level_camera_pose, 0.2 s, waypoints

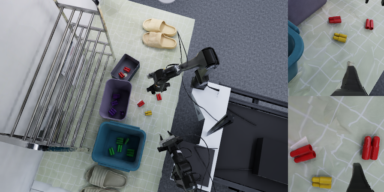R 87 1214 350, 1 99 -11, 96 2 27, 42. L 117 1131 79, -32 58 75, 90 -5 42, 43. Camera 1309, 0 97 26, 100 0 0
R522803338501599489596502527042 L529783270468558575590495542043

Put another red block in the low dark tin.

R524804338504599489597499526043
